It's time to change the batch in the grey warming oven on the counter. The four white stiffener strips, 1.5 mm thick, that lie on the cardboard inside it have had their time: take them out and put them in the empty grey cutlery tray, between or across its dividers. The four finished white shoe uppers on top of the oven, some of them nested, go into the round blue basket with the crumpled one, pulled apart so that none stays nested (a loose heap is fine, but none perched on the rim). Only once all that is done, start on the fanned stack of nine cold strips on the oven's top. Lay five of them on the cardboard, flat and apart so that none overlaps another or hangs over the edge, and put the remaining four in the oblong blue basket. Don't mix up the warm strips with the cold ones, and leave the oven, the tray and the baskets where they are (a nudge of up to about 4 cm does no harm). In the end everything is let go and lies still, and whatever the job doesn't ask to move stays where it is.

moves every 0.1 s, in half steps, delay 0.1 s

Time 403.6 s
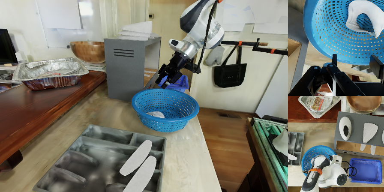C526 R520567408443579479535500406056e630449361

R546492667498540504500
R542496672498542504500
R537502674497542502500
R534504676497544502500
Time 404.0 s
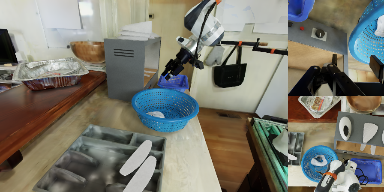C526 R529565434437578492515501401056e631450365

R512510675497546502500
R492512672498548504500
R452520654498550508500
R420528638501550513500
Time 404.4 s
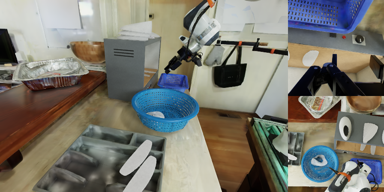C526 R533565459435576506491501400056e625453372

R393534616502548515500
R379538599503544514500
R385538581504536511500
R395536571504528511500
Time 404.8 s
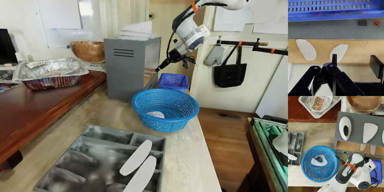C526 R521568474433570523467499405056e613462378

R408534561504518507500
R419534555502510503500
R434532546503506501500
R445530536
